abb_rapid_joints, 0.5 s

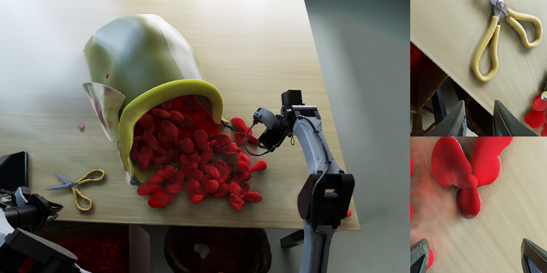R joints 2 139 127 -64 -15 -51, 525 -166 80, 22 28 -94, 81 -58 2, 82. L joints 63 114 89 -70 25 8, 228 515 100, 35 -26 -90, 75 -51 43, 27. Camera 61 53 916, 48 1 -88, 3 -100 1
T_ROB_R: MoveAbsJ [1.9,139.2,126.5,-63.8,-15.4,-50.8], vmax, fine, tool0;
T_ROB_R: g_MoveTo 81.8;
T_ROB_L: MoveAbsJ [62.5,114.1,89.4,-69.8,25.2,8.0], vmax, fine, tool0;
T_ROB_L: g_MoveTo 26.8;

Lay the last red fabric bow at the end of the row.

T_ROB_R: MoveAbsJ [2.9,141.2,127.9,-63.7,-17.3,-50.5], vmax, fine, tool0;
T_ROB_R: g_MoveTo 81.9;
T_ROB_L: g_MoveTo 26.7;
